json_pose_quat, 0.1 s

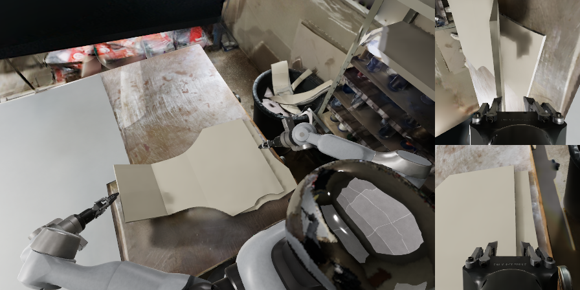R 511 -306 80, 49 20 -85, -5 -96 -26, 43. L 541 424 112, 49 -73 -48, 5 58 -82, 40. Camera 0 189 1119, 50 -23 -84, -42 -91 0
{"right": {"position": [0.511, -0.306, 0.080], "rotation": [0.120, -0.960, 0.058, -0.246], "gripper": 0.043}, "left": {"position": [0.541, 0.424, 0.112], "rotation": [0.236, -0.094, 0.856, -0.451], "gripper": 0.040}}

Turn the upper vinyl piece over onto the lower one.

{"right": {"position": [0.512, -0.307, 0.073], "rotation": [0.119, -0.960, 0.059, -0.247]}}
